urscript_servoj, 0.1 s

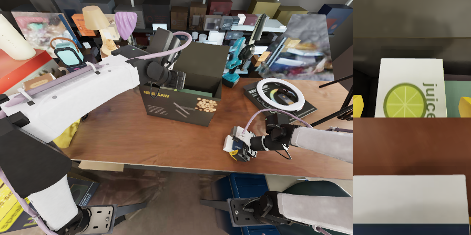R joints -17 88 34 -31 -34 -80, 244 -287 18, 25 52 -82, 90 -43 0, 73. L joints -38 119 113 -42 -15 -17, 465 6 220, 68 -18 -71, -26 -97 0, 80. Camera 52 -4 562, 55 -4 -84, -4 -100 2
servoj([-0.3011, 1.5285, 0.6010, -0.5444, -0.5899, -1.3991]) # right
rq_move(56) # right
servoj([-0.6595, 2.0696, 1.9728, -0.7378, -0.2689, -0.2899]) # left
rq_move(38) # left

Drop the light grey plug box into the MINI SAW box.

rq_move(69) # right
servoj([-0.6590, 2.0845, 1.9933, -0.7465, -0.2648, -0.2930]) # left
rq_move(35) # left
